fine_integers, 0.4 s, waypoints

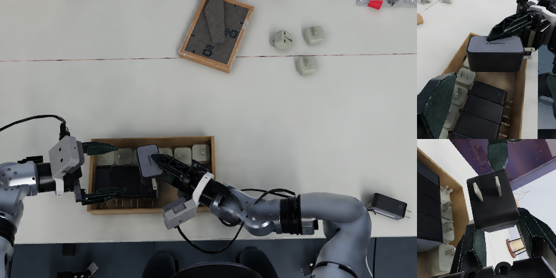R 274 101 121, 52 85 -4, 23 -9 97, 29. L 256 170 147, 19 -91 -36, -95 -26 17, 79. Camera 54 11 917, 31 -1 -95, -2 -100 0
27355,10061,12058,8303,19632,20190,2932,25602,17035,14750,17343,-11604,10240,7932

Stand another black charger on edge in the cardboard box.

26792,10452,12839,8082,19486,20724,1852,25586,16869,14752,17305,-11605,10204,7936
